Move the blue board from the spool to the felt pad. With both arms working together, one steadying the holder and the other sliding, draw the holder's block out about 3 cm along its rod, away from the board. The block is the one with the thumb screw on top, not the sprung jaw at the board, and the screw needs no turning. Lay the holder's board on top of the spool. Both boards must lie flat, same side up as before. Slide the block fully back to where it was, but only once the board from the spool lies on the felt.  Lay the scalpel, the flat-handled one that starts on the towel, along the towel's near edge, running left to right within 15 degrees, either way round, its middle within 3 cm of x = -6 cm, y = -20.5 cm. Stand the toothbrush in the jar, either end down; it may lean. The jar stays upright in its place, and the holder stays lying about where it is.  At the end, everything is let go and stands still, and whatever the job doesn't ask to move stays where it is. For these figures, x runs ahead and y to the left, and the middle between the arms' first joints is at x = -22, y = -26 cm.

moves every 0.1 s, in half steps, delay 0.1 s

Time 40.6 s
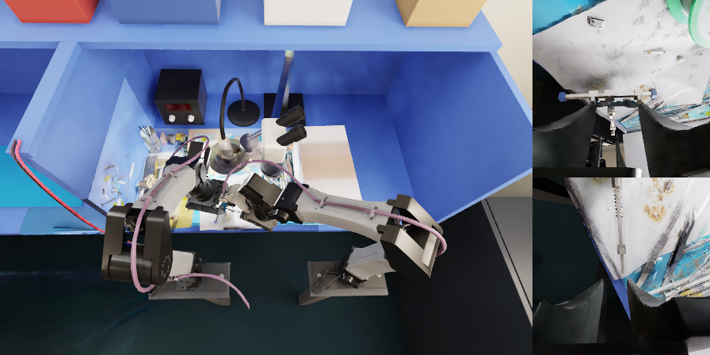C562 R502703322463591519534494594029 L471706334516599506519491598052

L449478521502466505490
L447474544499464502490
L451472549501468503490
L456468569504472501490
L455468581504472500490
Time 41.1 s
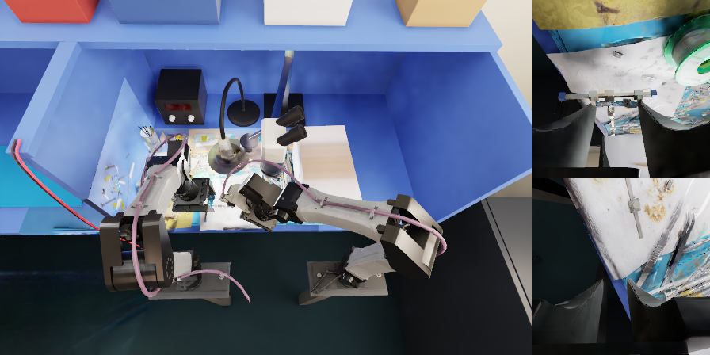C562 R502703322463591519534494594029 L462704338513599506500494600052

L460472575503474499490
L468474571503476499490
L474476567501478498490
L475478570503478499490
L479480559503480499490
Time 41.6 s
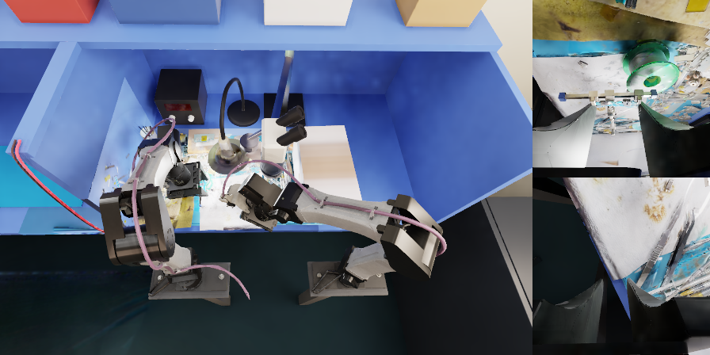C562 R502703322463591519534494594029 L456702350513599506487496599052

L486488548502484501490
L488494542502486501490
L491496535502488501490
L493496529504490500490
L495496530506492500490
